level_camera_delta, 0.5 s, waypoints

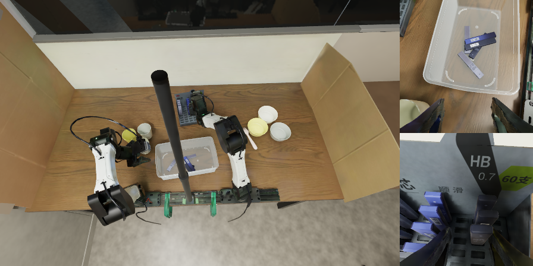R -30 918 704, -21 54 81, 97 -2 26, 39. L -251 826 331, 63 74 21, 31 0 -95, 49. Camera 1007, 0 88 48, 100 0 0

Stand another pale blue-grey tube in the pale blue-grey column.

R507441466503486506501 L498524500463480527501
